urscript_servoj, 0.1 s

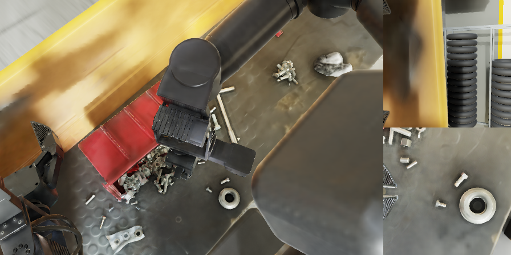R joints -86 -25 106 -110 23 -28 74, 282 -8 47, 0 0 -100, -45 90 0, 10. L joints 2 9 13 -157 22 75 -1, 485 225 270, 95 -16 -28, -16 -99 2, 103. Camera 117 129 789, 29 -27 -92, -67 -74 0
servoj([-1.5079, -0.4359, 1.8477, -1.9252, 0.3966, -0.4810, 1.2849]) # right
rq_move(231) # right
servoj([0.0270, 0.1630, 0.2246, -2.7379, 0.3896, 1.3095, -0.0234]) # left
rq_move(0) # left

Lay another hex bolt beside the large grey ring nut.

servoj([-1.5070, -0.4414, 1.8481, -1.9316, 0.3991, -0.4767, 1.2861]) # right
rq_move(252) # right
